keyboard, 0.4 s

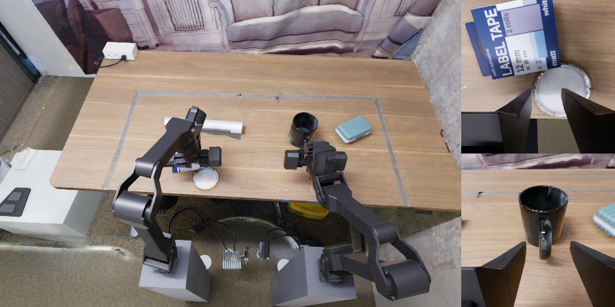R 257 788 482, 4 46 89, 100 0 -5, 47. L -128 834 445, 3 100 8, 100 -3 -1, 31. Camera 903, -1 86 51, 100 1 0

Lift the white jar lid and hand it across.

R> x1 L> a7 f13 s16 k1 e2 j1 x1
